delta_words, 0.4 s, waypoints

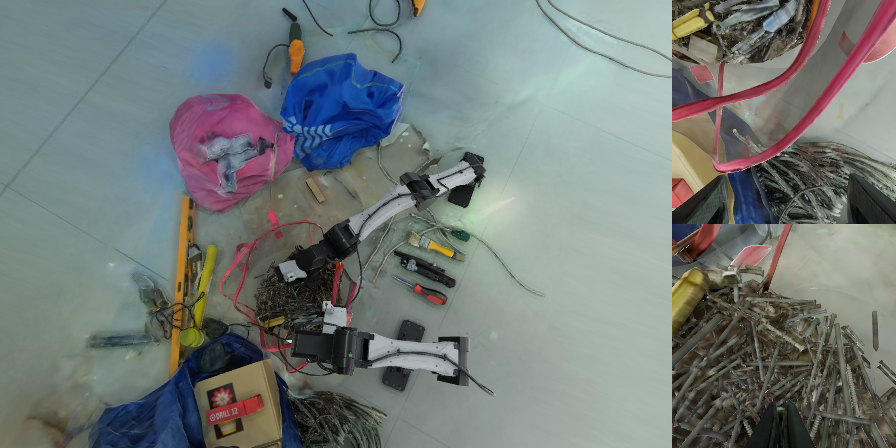R -139 1200 183, -65 65 -39, -47 6 88, 5. L -27 1048 -1, -20 98 -1, 98 20 -5, 62. Camera 1281, 0 96 29, 100 0 0

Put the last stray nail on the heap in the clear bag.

R down 14 ccw 1 open 12 L up 9 away 3 tipaway 1 cw 1 tipleft 2 open 1
